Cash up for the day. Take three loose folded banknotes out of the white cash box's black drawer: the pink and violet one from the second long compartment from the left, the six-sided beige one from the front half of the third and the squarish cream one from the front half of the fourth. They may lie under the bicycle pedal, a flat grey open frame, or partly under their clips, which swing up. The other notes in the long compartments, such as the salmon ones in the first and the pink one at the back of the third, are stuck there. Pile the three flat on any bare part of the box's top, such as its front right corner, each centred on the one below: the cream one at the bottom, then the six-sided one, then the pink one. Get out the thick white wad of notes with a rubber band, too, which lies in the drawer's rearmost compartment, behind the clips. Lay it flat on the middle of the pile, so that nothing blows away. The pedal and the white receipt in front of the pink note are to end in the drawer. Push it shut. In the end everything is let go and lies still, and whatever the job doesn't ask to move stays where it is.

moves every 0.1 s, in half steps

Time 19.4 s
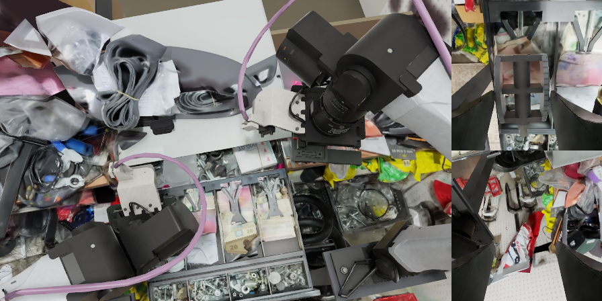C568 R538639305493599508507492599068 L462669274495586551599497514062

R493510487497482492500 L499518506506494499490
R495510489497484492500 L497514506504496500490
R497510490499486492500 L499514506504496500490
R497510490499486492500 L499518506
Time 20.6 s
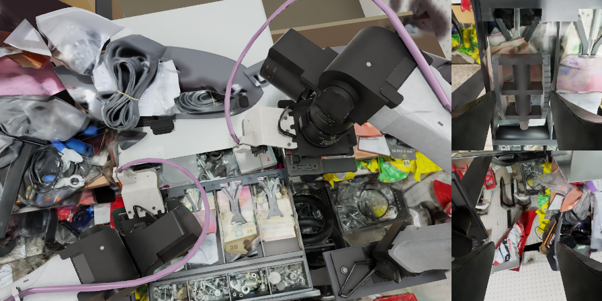C568 R536641303496600506493494600068 L462674274496585552599495516061

R502502498 L496506504
L496506504
L495504506
L495504506
L496504504
L496504504
L496504504
L496504504
L496504504
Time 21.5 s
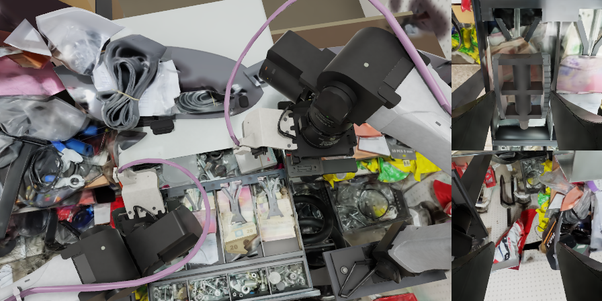C568 R536641302497600505493494600068 L462674274495585552599496516061

L496504504504498502514
L496504504504498502508
L494502503502498502506
L493502505502498502506
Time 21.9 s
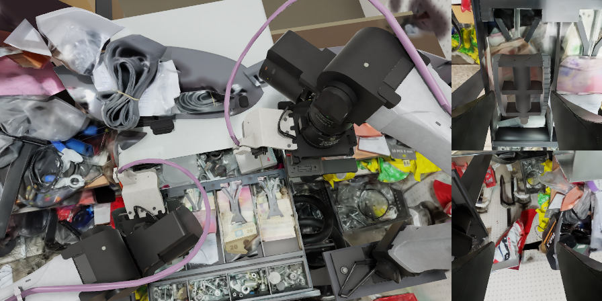C568 R536641302497600505493494600068 L462674274495585553599495516062

L496502504502498502506
L490472501504498502506
L482444500504498502506
L486436503506498501506
R495508491500502498500 L463428506510500501500
R490516483500504496500 L455426511514502497500
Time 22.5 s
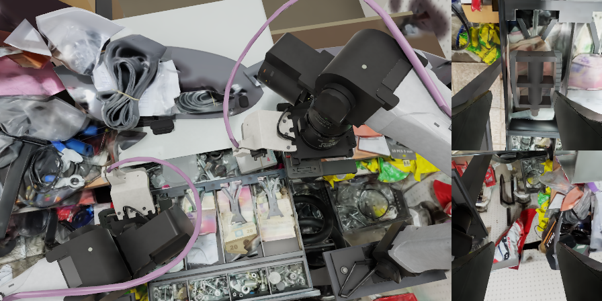C568 R536641302497600505492495600068 L458670273491585552598499518068

R490516483500506496500 L456428514515504495500
R484524476502512496500 L448434513517504496500
R477532469502516496500 L436442511516506498500
R474536463502518496500 L427444508516506500500
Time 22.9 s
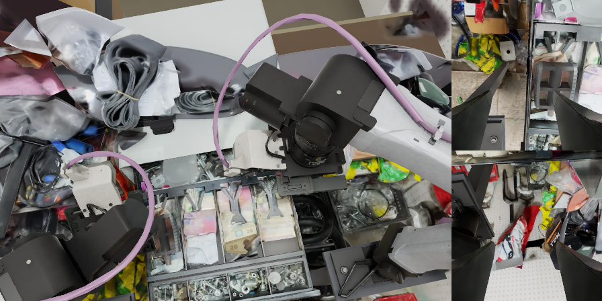C568 R533646296502600504491496600068 L448660275493580560598493521068

R472538463502520496500 L419454502514508505500
R472542463502520496500 L416464497509510509500
R474544463502520496500 L418470495507512511500
R474544465502518498500 L422470492507514509500
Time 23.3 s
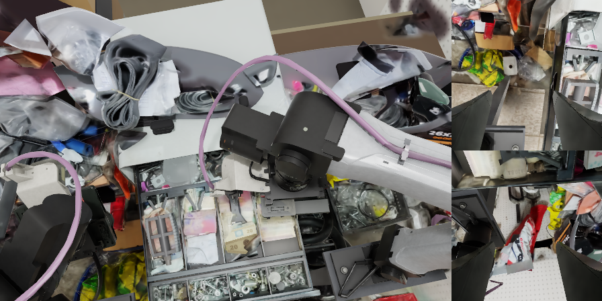C568 R529652290506600504495496600068 L435654277490574566597492524068

R474546465504514500500 L429472490505518509500
R475544467504512500500 L439474492505520507500
R484530478502512500500 L467480492504524504500
R486526484502512502500 L481482492504528502500
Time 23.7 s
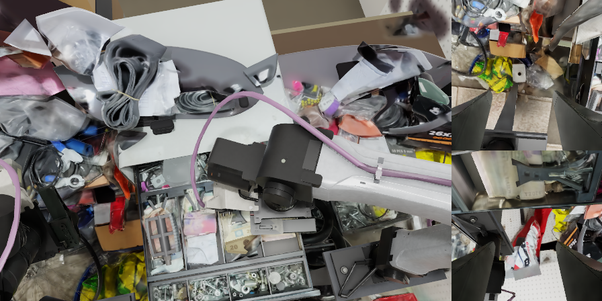C568 R526660284507600505498495600068 L420650277484571569596495527068

R485524486502510504500 L486482495504526500500
R486524484502508502500 L486480497506524501500
R487520487502506502500 L496478498506524501500
R487516489502506502500 L502476500508524499500
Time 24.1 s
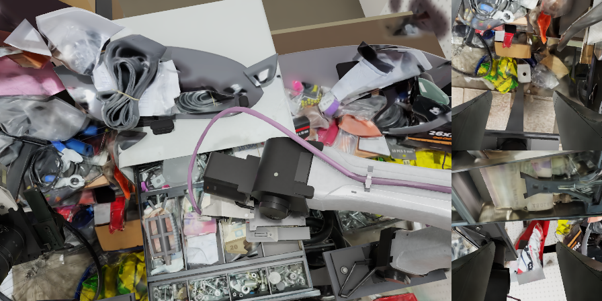C568 R524663281507600505499495600068 L414650276484571569597497526068

R489514493502506502500 L504474502510522499500
R489514493502506502500 L504472502512520499500
R488514495502506502500 L504470502512518499500
R490512495502506502500 L504468504512516499500
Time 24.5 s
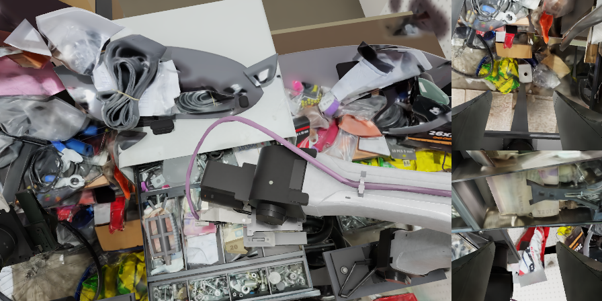C568 R523665280507600505499495600068 L411649276485571569597497524068

R490512495502506502500 L506468505514516499500
R492508497502506502500 L509468507514516499500
R492506499502506502500 L514468505512516499500
R494502501502506502500 L515470506512514499500
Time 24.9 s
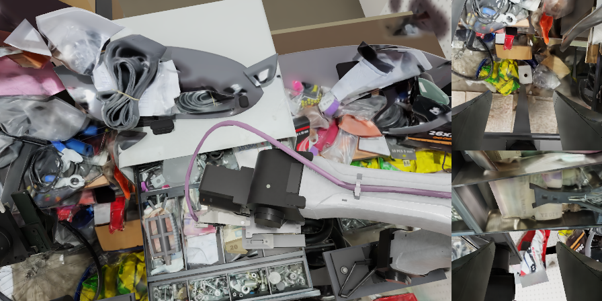C568 R523666279507600505500495600068 L411649276487570570597497522068

R494502501 L515470506510512499500
R494502501 L514470505510510499500
R494502503 L514470505510510499500
R494502501 L512474503510508499500
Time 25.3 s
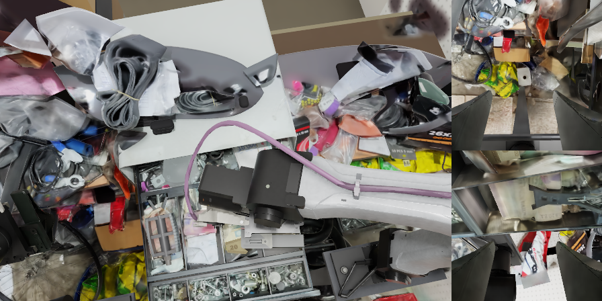C568 R522666279507600505501495600068 L412647277489569572598496519068

L508482501506506501500
L504490498
L502496498
hold
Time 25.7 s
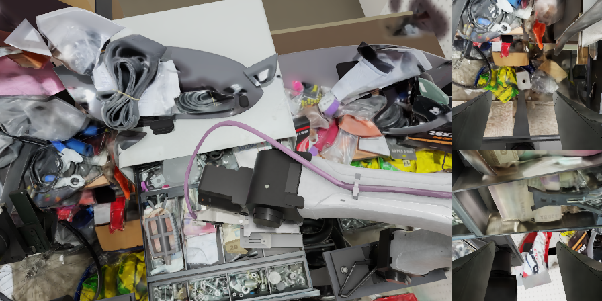C568 R522666279506600506502494600068 L412645277490567574598496517068

hold
hold
hold
hold
R494508495500494502500
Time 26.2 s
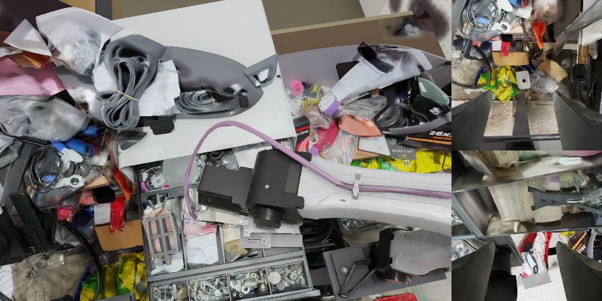C568 R522666279506600506502494600068 L412645277490567574598495517068

R489518491500490502500
R495530491498492500500
R502536496498494496500
R506534499498496496500
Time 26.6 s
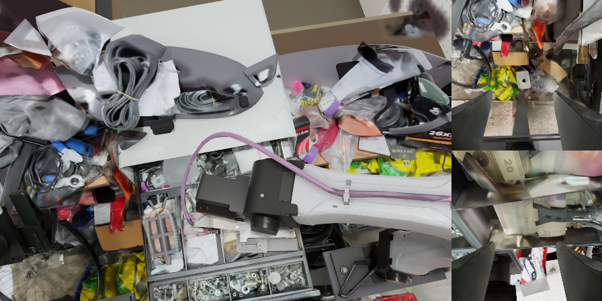C568 R520671278505600506500494600068 L412645277490567574598495517068

R506528501
R506522501
R506518501
R506518501
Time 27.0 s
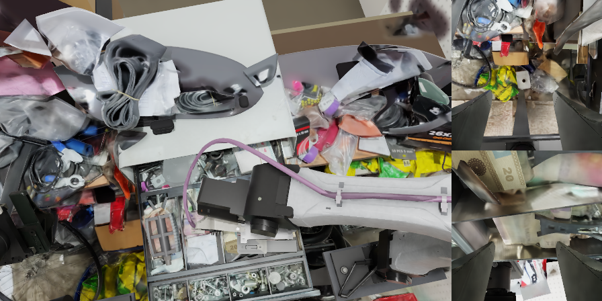C568 R520675278505600506500494600068 L412645277490567574598495517068

R506518503
R506518503
R506514503
R504508502
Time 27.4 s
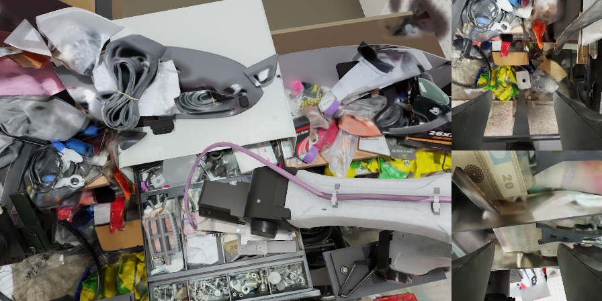C568 R521677278505600506499494600068 L412645277490567574598495517068

R504504502
R504502502
R504502502
R504502502
R504502502
R504502502
R504502502
R504502502
R504502500
hold
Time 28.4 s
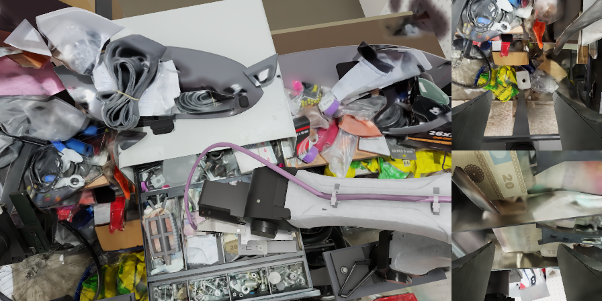C568 R521677278505600506499494600068 L412645277490567574598495517068

hold
hold
R502502500498498500477
R502502500498498500477
R502502498498500500486
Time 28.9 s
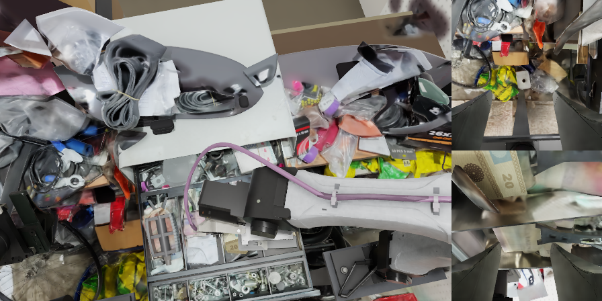C568 R521677279505600506497494600054 L412645277490567574598495517068

R502502498498500500492
R502502498498500500492
R502502498498500500492
R503496494500500502490
R503490490499500506490
R503482486501502510490
